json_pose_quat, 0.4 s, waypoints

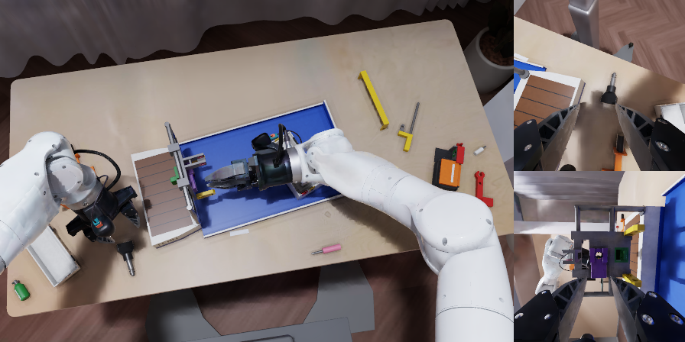R 440 67 142, -4 100 -1, 0 -1 -100, 38. L 384 280 76, -32 -17 -93, -43 90 -2, 53. Camera 172 15 999, 31 -4 -95, -14 -99 0
{"right": {"position": [0.440, 0.067, 0.142], "rotation": [0.703, -0.711, -0.015, 0.017], "gripper": 0.038}, "left": {"position": [0.384, 0.280, 0.076], "rotation": [0.176, 0.215, -0.959, 0.051], "gripper": 0.053}}

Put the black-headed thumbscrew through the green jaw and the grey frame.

{"right": {"position": [0.440, 0.066, 0.142], "rotation": [0.703, -0.711, -0.016, 0.017], "gripper": 0.037}, "left": {"position": [0.367, 0.288, 0.037], "rotation": [0.099, 0.095, -0.989, -0.050], "gripper": 0.054}}
